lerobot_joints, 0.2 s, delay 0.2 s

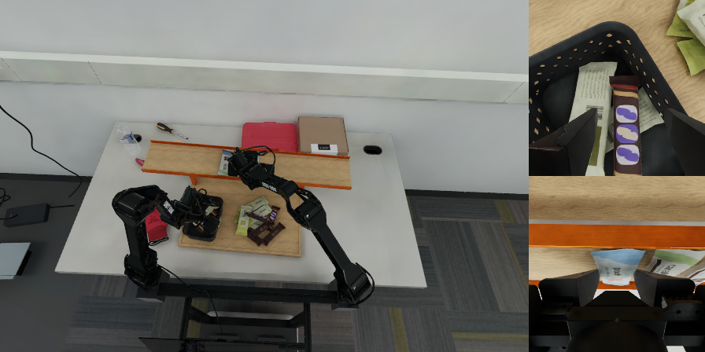R joints 45 148 111 -19 31 36, 482 27 180, 70 -2 -71, 1 100 -1, 44. L joints -22 113 24 27 6 10, 279 201 111, 42 -29 -86, -56 -83 0, 49. Camera -164 -39 1213, 51 1 -86, 7 -100 3
{"right_j1.pos": 45.4, "right_j2.pos": 147.5, "right_j3.pos": 111.3, "right_j4.pos": -19.4, "right_j5.pos": 30.9, "right_j6.pos": 36.0, "right_grip.pos": 55, "left_j1.pos": -22.2, "left_j2.pos": 112.7, "left_j3.pos": 24.5, "left_j4.pos": 27.5, "left_j5.pos": 6.0, "left_j6.pos": 10.5, "left_grip.pos": 61}

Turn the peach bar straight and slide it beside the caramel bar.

{"right_j1.pos": 45.3, "right_j2.pos": 147.5, "right_j3.pos": 111.2, "right_j4.pos": -19.2, "right_j5.pos": 30.9, "right_j6.pos": 36.0, "right_grip.pos": 74, "left_j1.pos": -22.2, "left_j2.pos": 112.7, "left_j3.pos": 24.5, "left_j4.pos": 27.5, "left_j5.pos": 6.0, "left_j6.pos": 10.5, "left_grip.pos": 60}
